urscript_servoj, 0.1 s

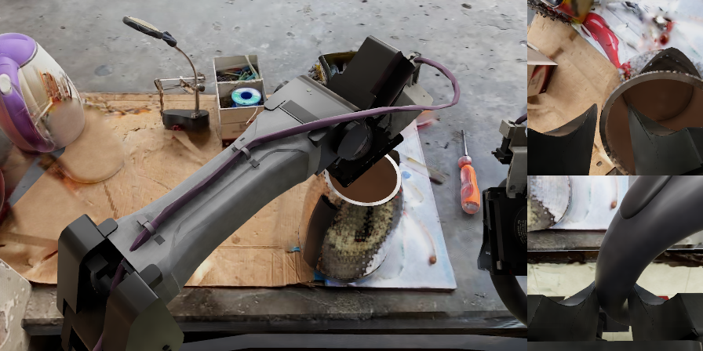R joints -19 69 70 -65 -9 -18, 235 -296 190, 45 0 -89, 1 -100 0, 28. L joints -45 120 121 -52 -8 14, 394 -111 199, 55 -33 -77, -75 -61 -26, 35. Camera 2 1 705, 58 1 -81, 0 -100 -1
servoj([-0.3402, 1.2067, 1.2134, -1.1375, -0.1563, -0.3073]) # right
rq_move(173) # right
servoj([-0.7813, 2.0923, 2.1055, -0.9024, -0.1456, 0.2461]) # left
rq_move(152) # left

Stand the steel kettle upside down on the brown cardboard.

rq_move(203) # right
servoj([-0.7673, 2.0942, 2.0973, -0.8794, -0.1386, 0.2469]) # left
rq_move(255) # left
